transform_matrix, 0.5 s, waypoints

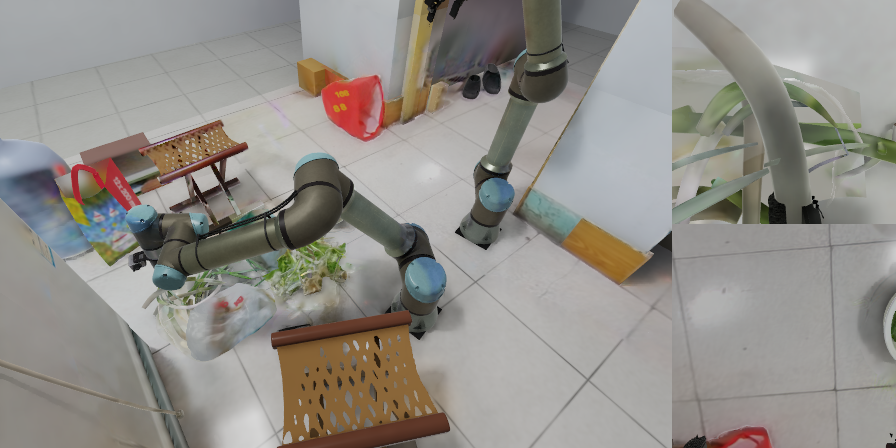R 360 -246 698, 20 -7 -98, 31 95 0, 87. L 629 718 83, 2 7 -100, 91 -41 0, 9. Camera -152 790 1014, 45 -49 -74, -74 -67 0
right matrix: -0.930 0.308 0.201 0.360 0.301 0.951 -0.067 -0.246 -0.212 -0.002 -0.977 0.698; gripper: 0.087
left matrix: 0.411 0.911 0.025 0.629 0.909 -0.412 0.066 0.718 0.071 -0.005 -0.997 0.083; gripper: 0.009

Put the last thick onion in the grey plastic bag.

right matrix: -0.930 0.308 0.201 0.360 0.300 0.951 -0.068 -0.245 -0.212 -0.003 -0.977 0.698
left matrix: 0.418 0.908 0.021 0.628 0.906 -0.418 0.060 0.717 0.063 -0.006 -0.998 0.064
